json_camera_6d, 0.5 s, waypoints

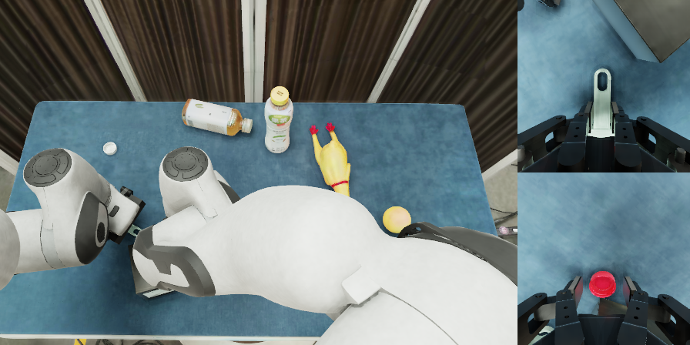R -154 144 859, -13 48 87, 62 72 -31, 47. L -310 116 864, 1 38 92, -46 82 -34, 20. Camera 873, 0 -38 -92
{"right": {"position": [-0.154, 0.144, 0.859], "rotation": [0.770, -0.500, 0.397, 0.624, 0.719, -0.306], "gripper": 0.047}, "left": {"position": [-0.310, 0.116, 0.864], "rotation": [0.890, 0.420, -0.178, -0.457, 0.824, -0.336], "gripper": 0.020}}

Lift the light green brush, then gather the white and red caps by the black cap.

{"right": {"position": [-0.154, 0.144, 0.860], "rotation": [0.770, -0.500, 0.396, 0.624, 0.719, -0.306], "gripper": 0.047}, "left": {"position": [-0.309, 0.111, 0.871], "rotation": [0.901, 0.397, -0.173, -0.433, 0.832, -0.347], "gripper": 0.000}}
